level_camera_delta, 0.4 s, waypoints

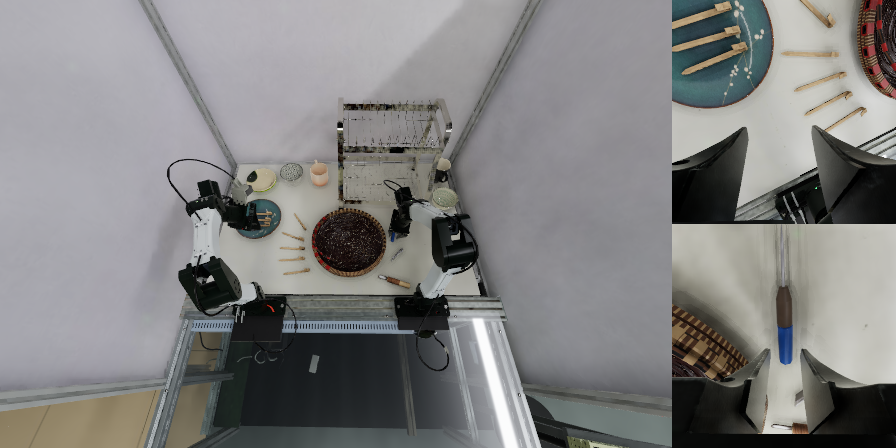R 240 951 495, -3 97 24, 95 10 -29, 30. L -334 796 461, 37 81 45, 91 -22 -34, 61. Camera 979, -2 87 50, 100 2 0

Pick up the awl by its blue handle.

R499524495499499498499 L500500500500500500499
